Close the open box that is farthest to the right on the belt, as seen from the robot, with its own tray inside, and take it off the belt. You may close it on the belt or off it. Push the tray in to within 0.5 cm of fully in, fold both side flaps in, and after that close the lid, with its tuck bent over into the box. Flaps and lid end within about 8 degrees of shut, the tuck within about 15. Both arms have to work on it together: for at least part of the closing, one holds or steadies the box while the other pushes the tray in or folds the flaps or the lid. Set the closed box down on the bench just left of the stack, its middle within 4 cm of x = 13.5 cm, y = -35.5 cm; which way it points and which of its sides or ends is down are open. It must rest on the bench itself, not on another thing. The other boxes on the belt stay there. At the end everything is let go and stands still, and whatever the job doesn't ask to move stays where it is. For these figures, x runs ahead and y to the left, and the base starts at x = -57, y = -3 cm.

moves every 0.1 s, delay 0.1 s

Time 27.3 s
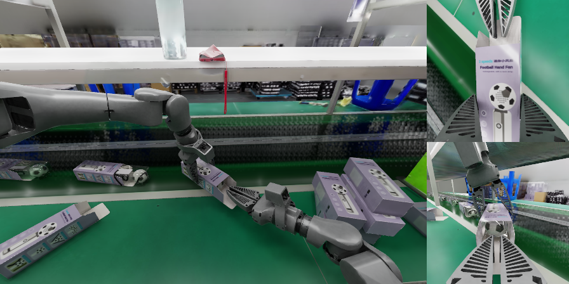C531 R514623363428520567568498574023e580602221 L491623386523594525435534432090e408515312 E500530

R502503494499500500540
R500501498500500499540
R500502499500500499540
R501503500500500499534
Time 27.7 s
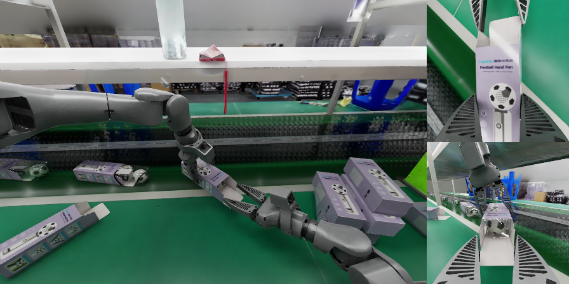C531 R516623361428520566567498574082e581600218 L491623386523594525435534432090e408515312 E500530

R501503501499500499521
R501502500500500500508
hold
hold
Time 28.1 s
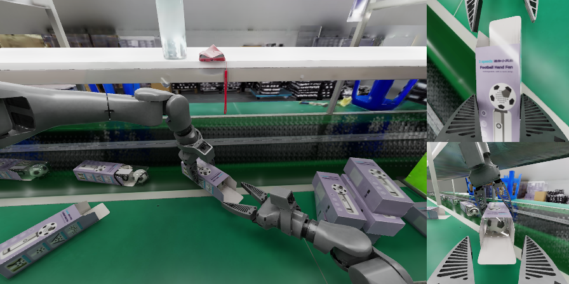C531 R516623361428520566567498574108e581600218 L491623386523594525435534432090e408515312 E500530

hold
R496500503
R492500507
R489501510
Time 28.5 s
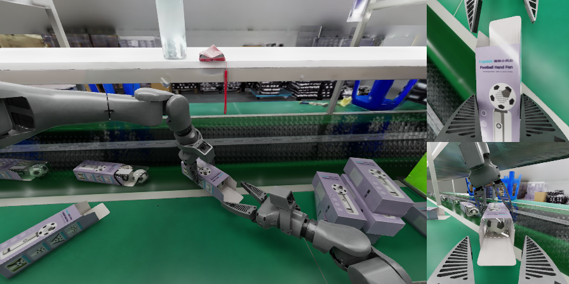C531 R515623362428520566567498574108e581601219 L491623386523594525435534432090e408515312 E500530

R490501511
R492500509
R494500507500500499460
R494501506500500499460
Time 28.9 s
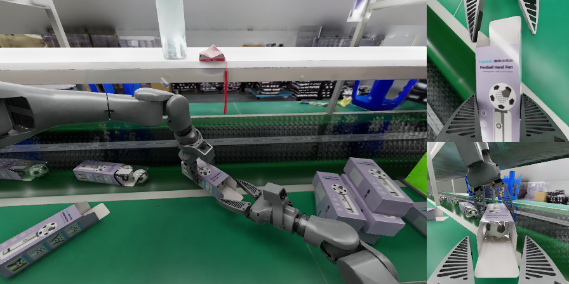C531 R512623365428520566567498574099e579602222 L491623386523594525435534432090e408515312 E500530

R496500504500500500460
R498500502500500500460
R498500502499500500468
R497500502499500500492
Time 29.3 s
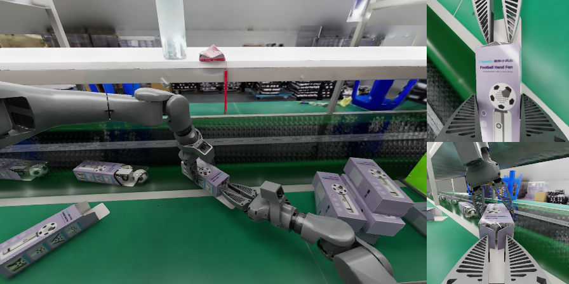C531 R510623366428521566567498574027e579603223 L491623386523594525435534432090e408515312 E500530

R496499503
R495499503
R495500504
R496501503
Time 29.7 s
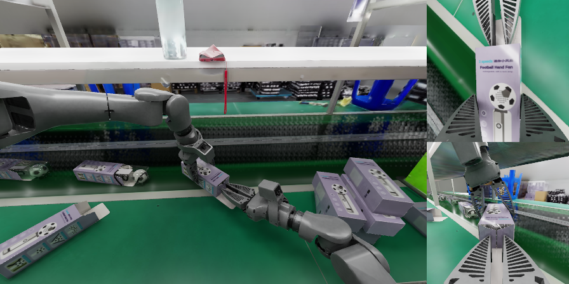C531 R509623367428521566567498574022e579603225 L491623386523594525435534432090e408515312 E500530

R498501502
hold
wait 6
R510500490
R521500480
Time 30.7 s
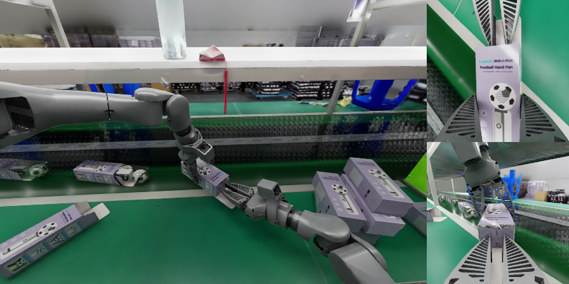C531 R510623368428521566567498574022e579603224 L491623386523594525436534432090e408515312 E500530

R516499482
R515502480
R521502476
R520503476
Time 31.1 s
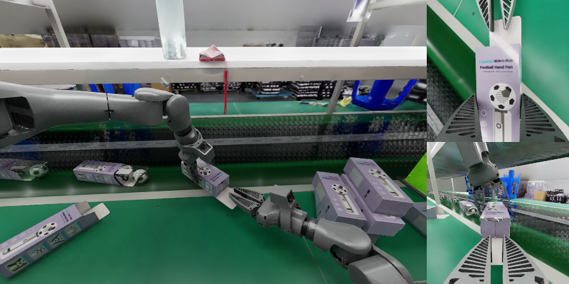C531 R518624361428521566568498574022e582600218 L491623386523594525435534432090e408515312 E500530

R515509480
R514514483
R508520491
R501520498
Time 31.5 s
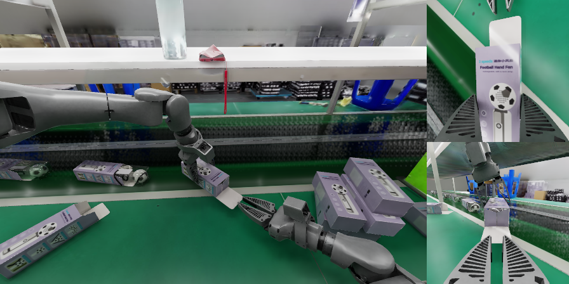C531 R524628354428521566567498574022e583597212 L491623386523594525435534432090e408515312 E500530

R494512503
R493505507
R493498507
R495494506
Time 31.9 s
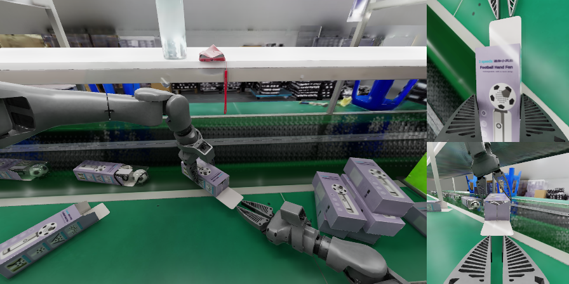C531 R523632355428521566567499574022e582598213 L491623386523594525435534432090e408515312 E500530

R495491504
R494489504
R494491504
R494493504
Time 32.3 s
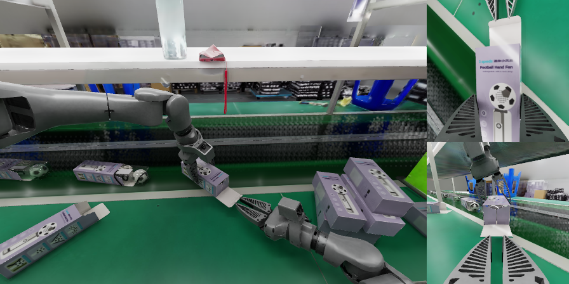C531 R521630356428521566568499574022e582599214 L491623386523594525435534432090e408515312 E500530

R494495504
R494497504
R496499503
R498499502
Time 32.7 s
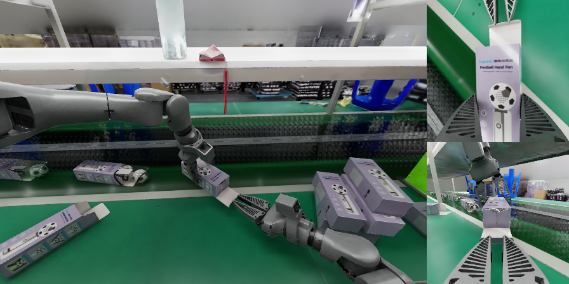C531 R520628358428521566567499574022e582599215 L491623386523594525435534432090e408515312 E500530

R498499501
R498500501
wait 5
R502503498
R506507495500499501500
R506515495
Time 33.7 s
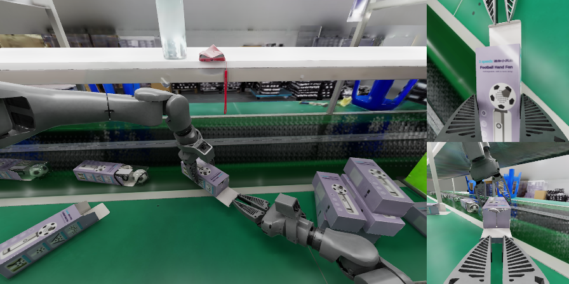C531 R520629358428521566567498574022e581600216 L491623386523594525435534432090e408515312 E500530

R504521498
R495515503
R490507508
R490494510
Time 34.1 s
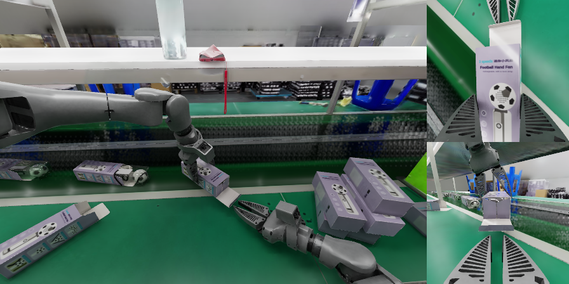C531 R520635357427521565567499574022e581600217 L491623386523594525435534432090e408515312 E500530

R491486509
R491479507
R492476506
R491475507
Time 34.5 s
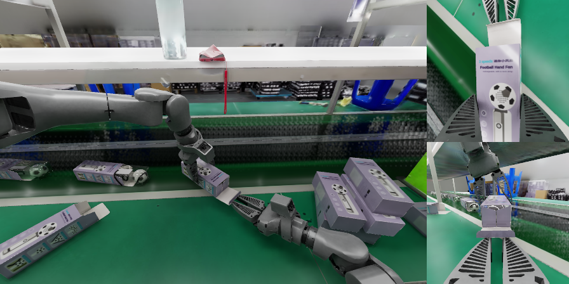C531 R517630361427521565567499574022e580601219 L491623386523594525435534432090e408515312 E500530

R490475509
R489480510
R489487509
R490491508
